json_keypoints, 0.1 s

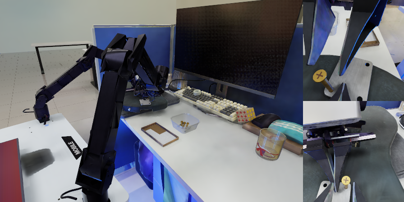R 448 20 122, 38 81 -45, 90 -43 -3, 22. L 443 47 85, -21 -87 -44, -97 23 1, 0. Camera -101 -636 444, 60 69 -40, 75 -66 0
{"right": {"points": [403.1, -77.7, 175.4, 429.3, 28.7, 122.2, 467.1, 10.5, 121.0]}, "left": {"points": [468.7, 151.2, 137.8, 433.3, 49.0, 85.0, 452.8, 44.3, 84.7]}}

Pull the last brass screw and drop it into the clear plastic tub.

{"right": {"points": [407.6, -70.7, 173.6, 435.4, 35.7, 121.2, 472.8, 17.2, 120.3]}, "left": {"points": [467.9, 154.8, 123.1, 432.1, 60.2, 57.7, 451.5, 55.6, 56.9]}}
